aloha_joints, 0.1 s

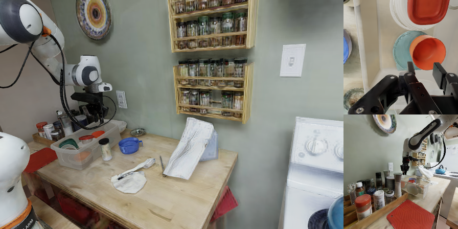R joints 17 15 10 -117 4 135 14, 531 289 150, 0 13 -99, -14 98 12, 33. Camera -72 -591 524, 78 52 -35, 52 -85 -8
[0.293, 0.254, 0.180, -2.043, 0.072, 2.352, 0.253, 0.38]

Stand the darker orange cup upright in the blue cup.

[0.320, 0.273, 0.170, -2.009, 0.021, 2.308, 0.322, 0.38]
